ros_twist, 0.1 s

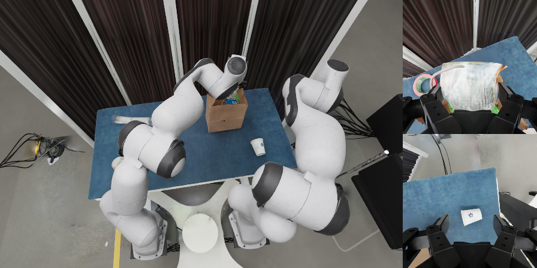R 357 -505 348, 0 0 -100, -99 10 0, 65. L 609 -237 334, 50 -13 -86, -34 -94 -6, 75. Camera -133 -22 1202, 47 -3 -88, -9 -100 -2

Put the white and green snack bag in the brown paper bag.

right_twist: {linear: {x: 0.000, y: 0.000, z: 0.000}, angular: {x: 0.00, y: 0.00, z: 0.00}}
right_gripper: {position: 0.065}
left_twist: {linear: {x: -0.016, y: 0.030, z: -0.101}, angular: {x: 0.00, y: 0.00, z: 0.00}}
left_gripper: {position: 0.075}
